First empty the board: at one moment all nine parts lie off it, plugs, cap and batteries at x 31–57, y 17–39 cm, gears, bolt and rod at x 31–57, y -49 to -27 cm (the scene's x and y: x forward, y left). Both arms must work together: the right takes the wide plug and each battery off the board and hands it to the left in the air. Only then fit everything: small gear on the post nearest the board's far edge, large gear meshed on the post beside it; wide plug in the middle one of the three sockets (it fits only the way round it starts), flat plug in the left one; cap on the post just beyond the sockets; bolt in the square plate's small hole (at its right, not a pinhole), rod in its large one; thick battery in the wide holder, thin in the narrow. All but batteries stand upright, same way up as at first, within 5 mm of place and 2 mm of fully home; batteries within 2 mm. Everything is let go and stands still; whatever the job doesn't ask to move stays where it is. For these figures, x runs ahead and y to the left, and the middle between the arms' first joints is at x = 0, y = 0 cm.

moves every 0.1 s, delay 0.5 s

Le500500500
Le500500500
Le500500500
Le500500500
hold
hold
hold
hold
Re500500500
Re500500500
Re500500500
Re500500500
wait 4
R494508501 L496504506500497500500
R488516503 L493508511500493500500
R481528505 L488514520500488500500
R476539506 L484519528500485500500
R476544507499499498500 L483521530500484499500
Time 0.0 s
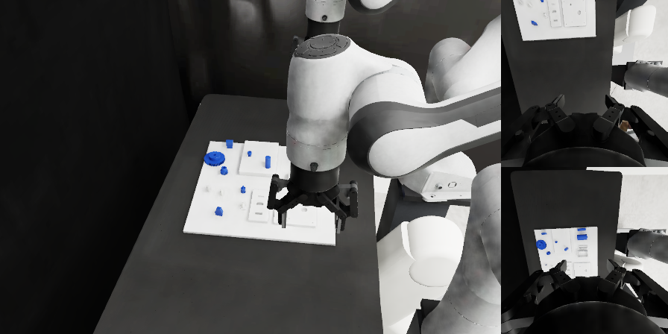C540 R542646509501600502599500484085e658563490 L524650386504600498598496482085e638562367

R475547508499499497500 L482522531500483499500
R474547509499499497500 L480522532501482499500
R473546510499498497500 L479522532501482499500
R472545510499498498500 L479522533501481499500
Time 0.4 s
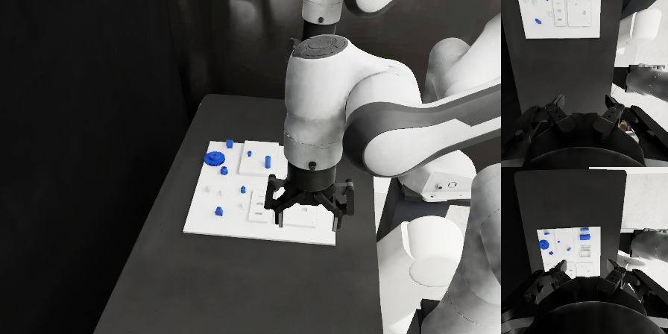C540 R538649510498600502599502484085e653561490 L521652389503600498599497490085e635561368

R470544511499498498500 L479522533501481499500
R469543511 L479522532501481499500
R468543511500498497500 L478523532500480499500
R467544511500498497500 L478523532500480499500
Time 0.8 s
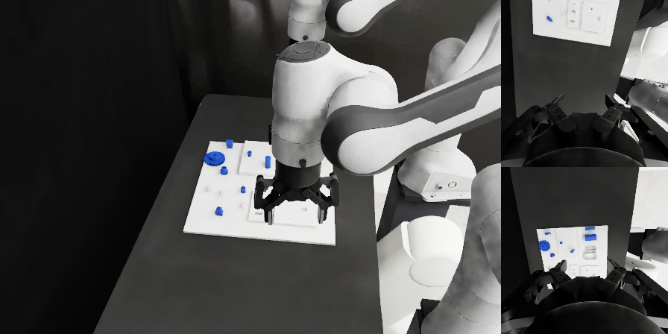C540 R529663512499600501599501484085e639556493 L516659399502600498600498508085e626557372

R467545511500498497500 L478523532501480498500
R467546511499498498500 L478523532501480498500
R467547512499498498500 L477524532501480499500
R467546511 L477524531501481499500
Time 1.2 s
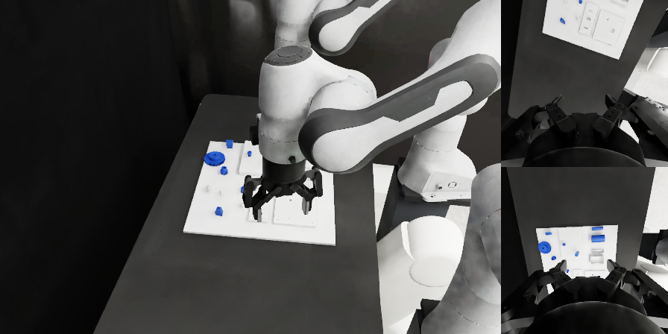C540 R523673514499600501599501485085e625554495 L511664407502600499597498523085e617555374

R468547510 L477524532501481499500
R467548509 L476525532500480499500
R469546509 L476524530500481499500
R473543508 L475525531499480500500
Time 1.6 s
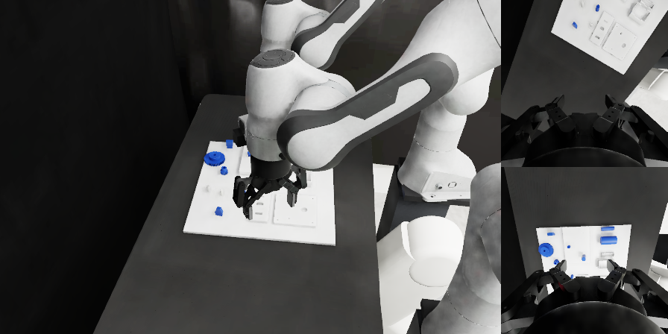C540 R514685516499600501599501486085e609555498 L506670416502600499591499541085e606554378

R477539507 L473527533499479500500
R482531506 L476524529499482500500
R488522504 L476525531499482499500
R492513503 L475526533499481499500
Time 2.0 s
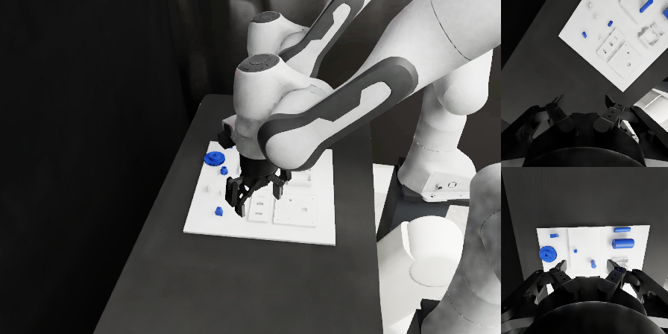C540 R506696518500600501599500487085e594559501 L501676425502600501582498558085e595555380

R495508502 L478524531500483500500
R496505501 L477526534500482500500
R498505501 L477527536500480500500
R498505501 L478524531499482500500
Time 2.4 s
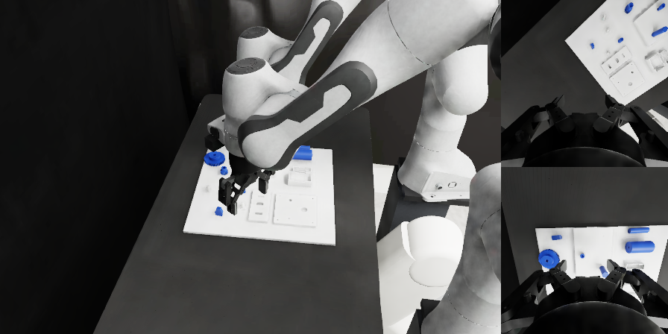C540 R501705520501600501599499487085e584563503 L494683435502600501568498574085e581558383

R499505501 L477526532499481500500
R499504501 L475529533499479500500
R499503500 L478525526499483501500
L479527525499486501500
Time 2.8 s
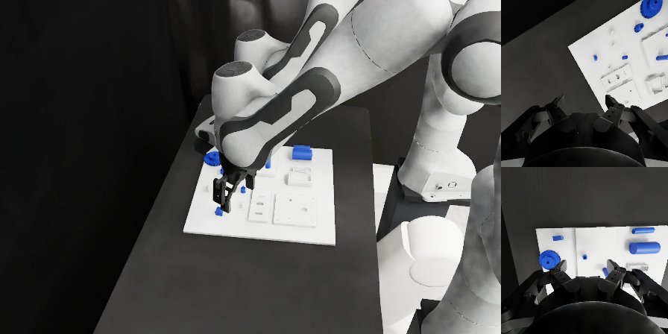C540 R500706520501600501599499487085e583564503 L490688443502600501555498583085e572561385

L481526522499488501500
L482525519499490501500
L484522517499492501500
L486520514499494501500
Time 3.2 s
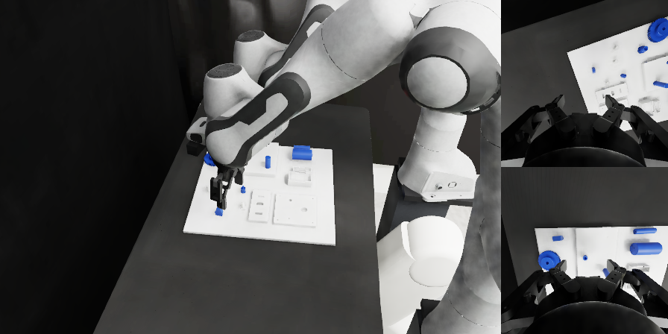C540 R500707520501600500599499487085e582565503 L485694452502600501538498592085e563567389

L489518511499496501500
L490516508
L492514506
L492513505
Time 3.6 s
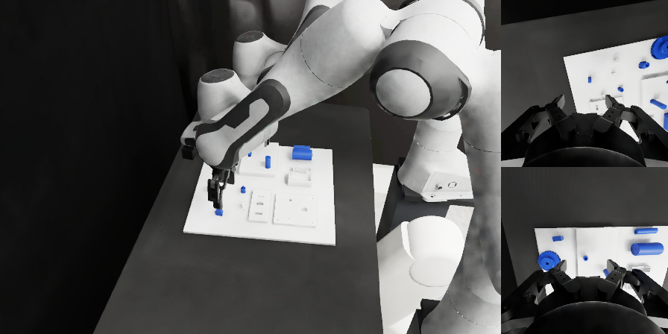C540 R500707520501600500599499487085e581565503 L481700457502600502529498596085e557572393

L492513505
L493513506
L494511505
L495509503
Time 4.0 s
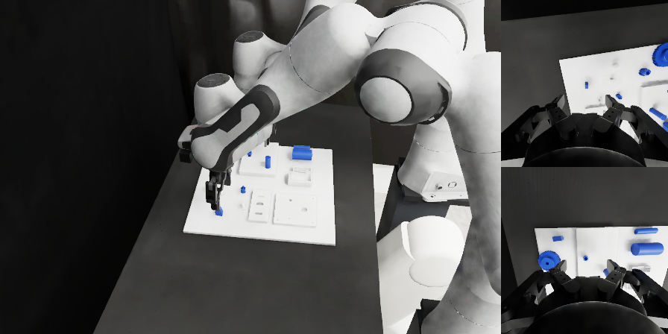C540 R500707520501600500599499487085e581565503 L479704460502600502527498596085e554575395

L495506502
L495505501
L496504500
L496504500
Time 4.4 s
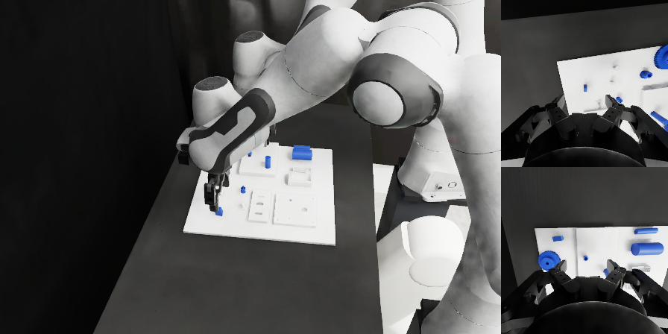C540 R500707520501600500599499487085e581565503 L478706461502600502526498596085e552577396

L498504501
L498504501
L499502501
hold
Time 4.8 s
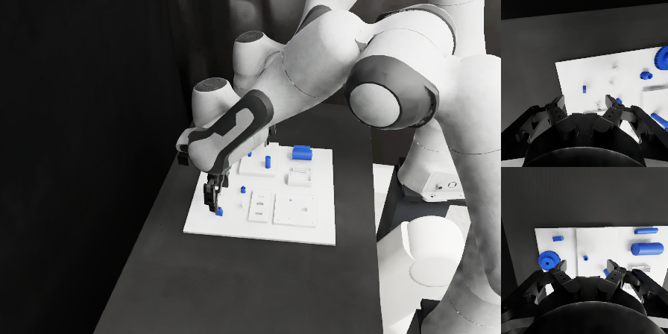C540 R500707520501600500599499487085e581565503 L478707462501600502526498596085e551577397

hold
hold
hold
hold
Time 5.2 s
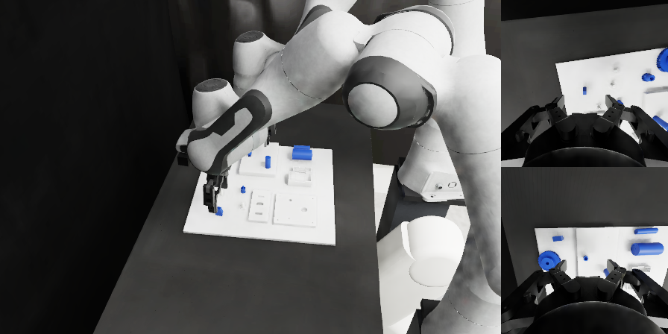C540 R500707520501600500599499487085e581565503 L477708462501600501526499597085e551578397

hold
R501502500500499500460 L501501499500500500460
R501504500500500500460 L501503499500500500460
R500505501500500500460 L501505499500501500460
R499507501500500500460 L501507499500501500460
R499511501500500500464 L502510500500500499462
R498514501500500500473 L502512500500500499470
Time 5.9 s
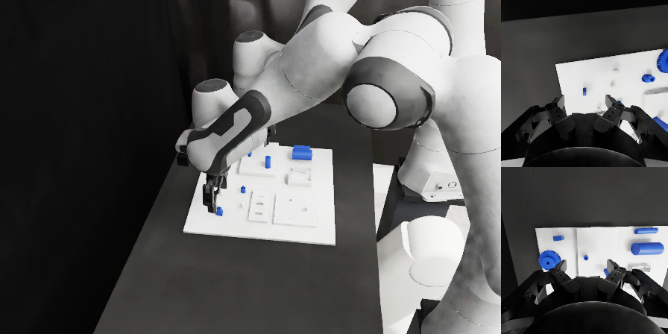C540 R500707520501600500599499487082e581565503 L477708462501600501526499597082e551578398

R498514501500500500482 L501510500500500500479
R498515501500500500491 L500510500500500500488
R498516501 L500510501
R498516501 L500510501
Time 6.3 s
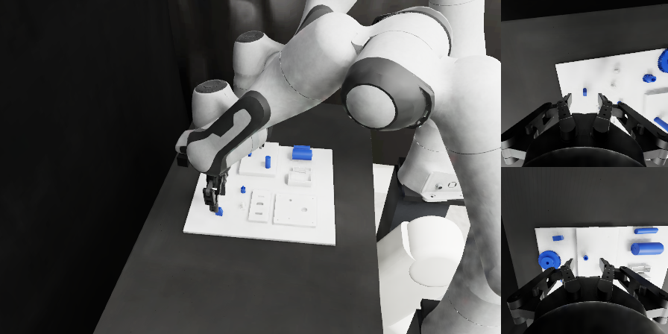C540 R500707520501600500599499487042e581565503 L477709462501600501526499597042e550579398

R498517501 L499511501
R498515501 L499510501
R498512501 L499507501
R497509501 L499504501
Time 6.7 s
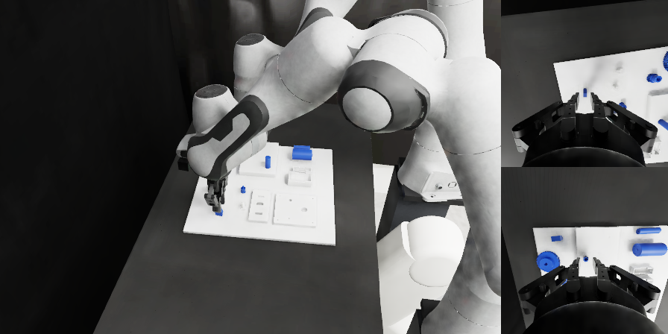C540 R500709520501600500599499487028e580566504 L477712461501600501526499597025e549580398

R497507501 L499502501
R497506501 L499501501
R497506501 L499500501
R497505501
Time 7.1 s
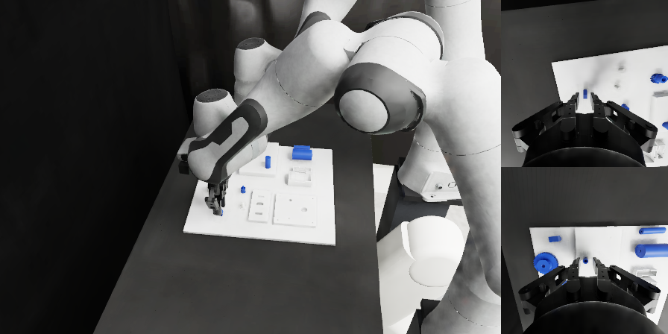C540 R500712520501600500599499487028e578567504 L478714461501600500526499597025e549581399

R497503501
R497501501
R497500501
R498499501
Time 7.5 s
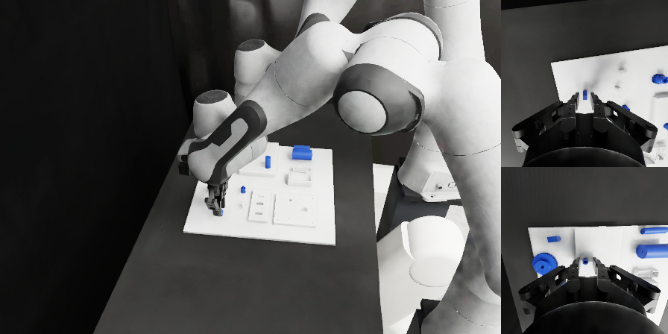C540 R500713520501600500599499487028e578568504 L477714462501600501526499597025e548581399

hold
hold
hold
hold
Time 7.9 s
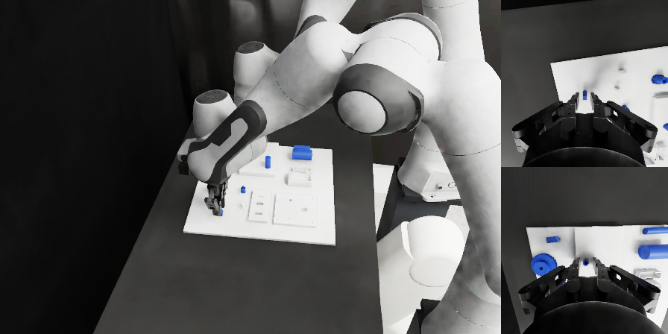C540 R499714520501600500599499487028e577568504 L477715462501600501526499597025e548581399

R501500500500500499472 L500500500500500500475
R501500500500500499472 L500500500500500500475
R501500500500500499475 L500500500500500500478
R501500500500500499484 L500500500500500500487
R501500500500500499488 L500500500500500500491
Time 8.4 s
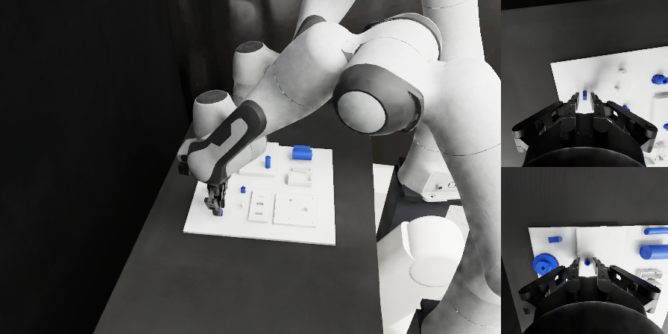C540 R499714520500600500599500487028e576568504 L477715462501600501526499597025e548582399

R501500500500500499488 L500500500500500500491
R501500500500500500488 L500500500500500500491
hold
hold
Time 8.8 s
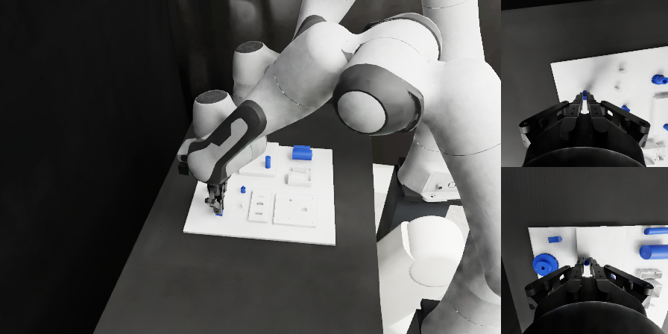C540 R499714520501600500599499487012e576568504 L477715462501600501526499597009e548582399

hold
hold
R501497500 L500488500
R501494500 L500475500
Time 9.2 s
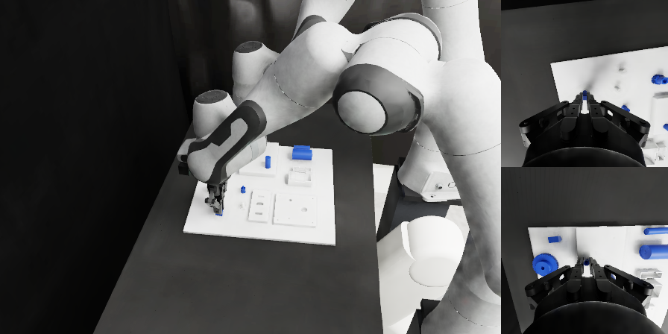C540 R499714520501600500599499487012e576568504 L477714462501600501526499597009e549581399

R501492500 L503462495
R501490500 L508450488
R501488500 L514445483
R501487500 L522455470500499497491
R501486500 L530469458500498497491
R501486500 L536483448500498496491
R502488500 L534491456500499496491
R502483500 L533493457501499497491
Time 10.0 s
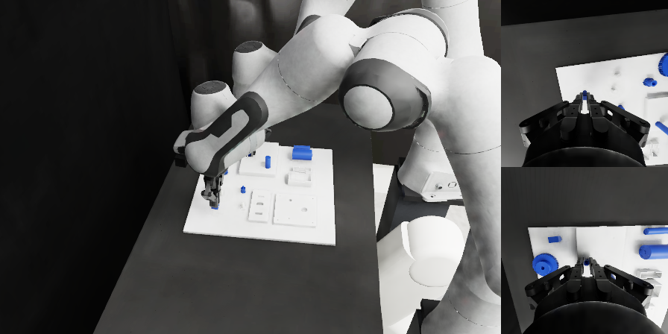C540 R499713520501600500599499487012e577568504 L474705462498600500525500597009e552578397

R502479500 L532493457
R502474500 L533493454502499499491
R502476500 L529493460
R506472507 L529492458502499499491
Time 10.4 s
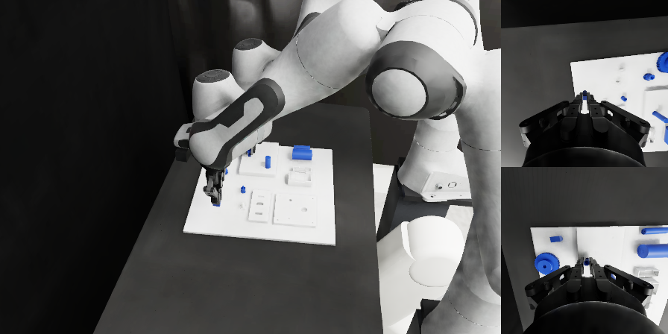C540 R499712520501600500599499487012e578567504 L479699451499600499522501598009e558571393

R510470514 L530492457502499499491
R514466521 L531493453502498499491
R514471519 L528493460
R519479525 L528493459
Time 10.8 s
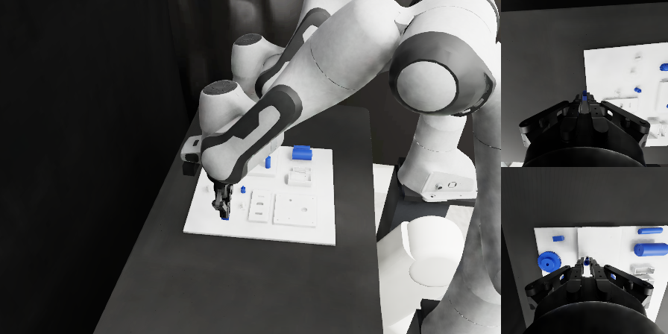C540 R499707520501600500599499487012e581566504 L484699440500600499520501598009e563567389

R524487531 L529493457502499500491
R528493537 L531493453502498500491
R525495530 L527493461
R525495531 L527498461502499501491
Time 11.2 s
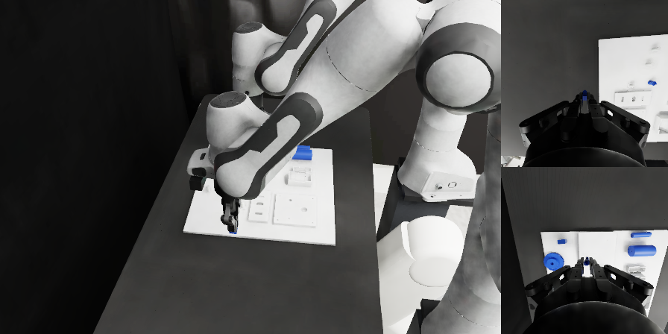C540 R500700525501600500599499487012e585563504 L489699429501600499517501598009e568563385

R524494532 L527502463502499501491
R526494536 L528507460502498501491
R521494527 L524506468
R521500528 L521513474
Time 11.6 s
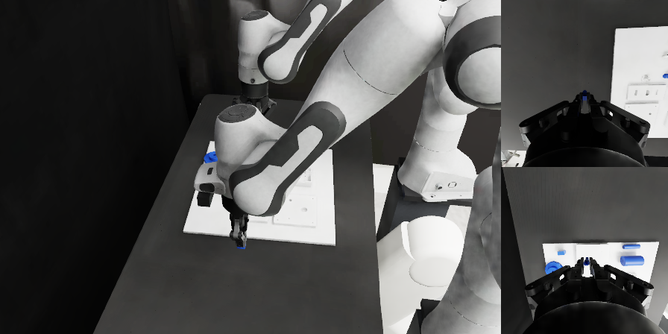C540 R505698535502600500599498487012e589562506 L494699418502600499515501599009e574560382

R521506527 L517520481
R520510526 L515522485
R516518522 L512527488
R511524517 L509528491
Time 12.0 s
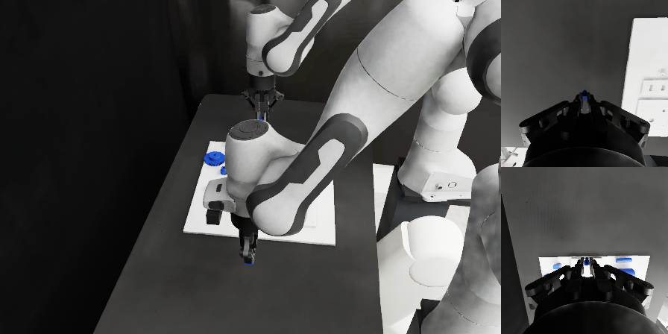C540 R511698546502600500599498487012e591561508 L498702408501600499512501599009e577559380

R506527511 L506526493
R503524507 L505522494
R501521505 L504514495
R500517503 L504508496
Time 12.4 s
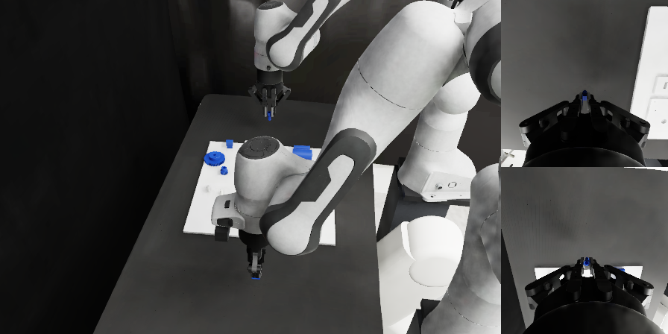C540 R516700554502600500599498487012e591562511 L501707404500600500511500599009e575559379

R499513503 L503503497
R498511503 L502500497
R498510503 L502500497
R498510503 L502500497
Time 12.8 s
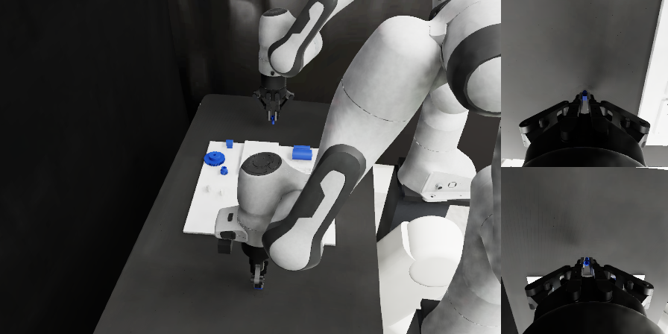C540 R518707556503600499599497487012e587564513 L502714403500600501512499599009e570561380

R497510502 L502500497
R497507502 L502500497
R497505502 L502500497
R496502502 L502500497
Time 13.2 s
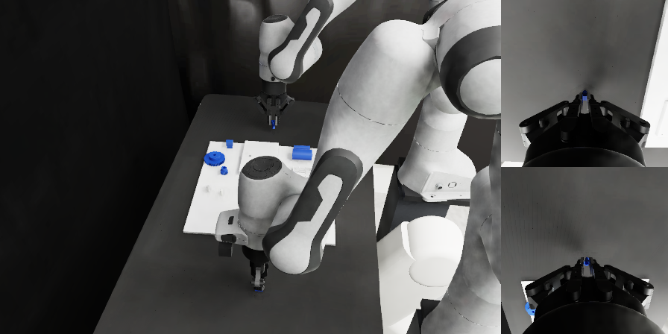C540 R519711556503600499599497487012e584565514 L502714403500600501512499599009e569562380

R496501502 L502500498
R496500502 L502499499
R496500502
R497500502
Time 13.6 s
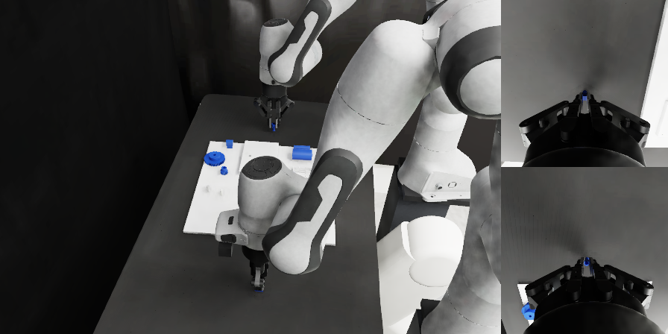C540 R519713556503600499599497487012e583566515 L502714403500600501512499599009e569562380

hold
hold
hold
hold
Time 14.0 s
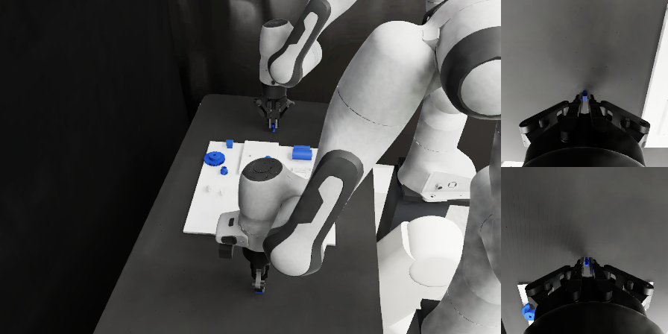C540 R518713557502600500599498487012e583567515 L503715402501600501512499599009e569562380

hold
hold
hold
hold
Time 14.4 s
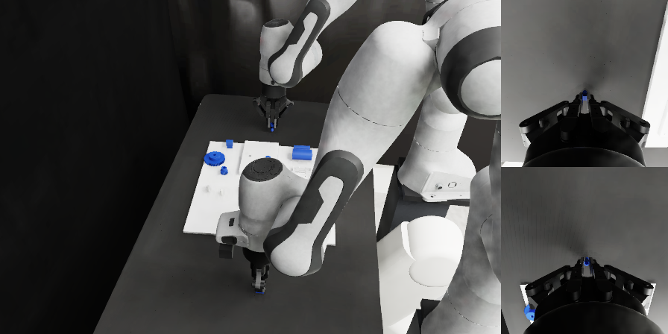C540 R518714557501600500599499487012e583567515 L503715402500600501513499599009e569562380

hold
hold
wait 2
R501501499
R501502499
